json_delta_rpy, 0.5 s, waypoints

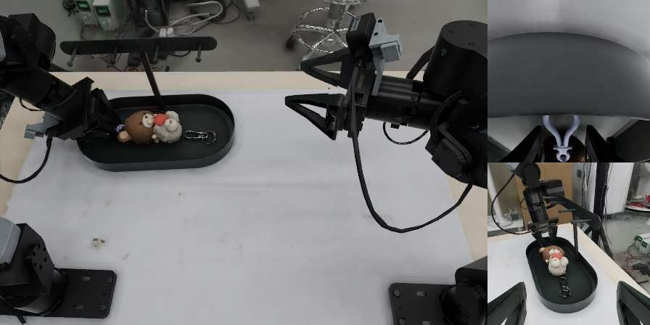R 253 -63 201, 32 94 -12, 95 -32 -1, 68. L 293 271 26, 12 -46 -88, 99 16 5, 32. Camera -80 -1 554, 50 3 -86, 4 -100 -1

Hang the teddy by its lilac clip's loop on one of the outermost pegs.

{"right": {"position": {"x": -0.1, "y": 0.0, "z": -0.2}, "grip": 0.70}, "left": {"position": {"x": -0.3, "y": -1.2, "z": 0.1}, "rotation": {"roll": -0.1, "pitch": -0.5, "yaw": -0.1}, "grip": 0.00}}
